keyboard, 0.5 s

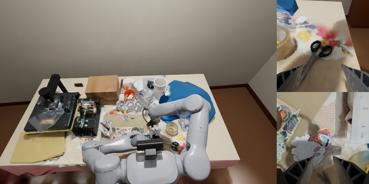R 101 1112 514, 5 100 3, 84 -6 54, 30. L 161 1138 358, 78 62 9, 12 -1 -99, 65. Camera 1214, -2 79 62, 100 3 0

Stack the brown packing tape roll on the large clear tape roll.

R> a110 f4 s8 k2 e9 j3
